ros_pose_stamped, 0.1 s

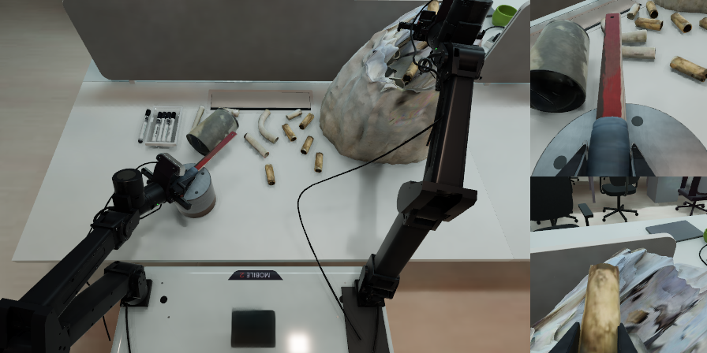R 520 -413 439, 94 -20 -27, -21 -98 -1, 23. L 280 182 134, 72 -56 -41, -62 -78 -4, 26. Camera -158 -18 879, 51 -1 -86, 0 -100 1
right_pose: {position: {x: 0.5202, y: -0.4126, z: 0.4392}, orientation: {x: 0.794, y: -0.084, z: 0.600, w: 0.060}}
right_gripper: {position: 0.0226}
left_pose: {position: {x: 0.2797, y: 0.1821, z: 0.1337}, orientation: {x: 0.790, y: -0.287, z: 0.516, w: 0.165}}
left_gripper: {position: 0.0258}

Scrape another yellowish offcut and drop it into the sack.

right_pose: {position: {x: 0.5216, y: -0.4149, z: 0.4385}, orientation: {x: 0.793, y: -0.084, z: 0.600, w: 0.064}}
right_gripper: {position: 0.0000}
left_pose: {position: {x: 0.2729, y: 0.1801, z: 0.1230}, orientation: {x: 0.799, y: -0.290, z: 0.497, w: 0.176}}
left_gripper: {position: 0.0000}
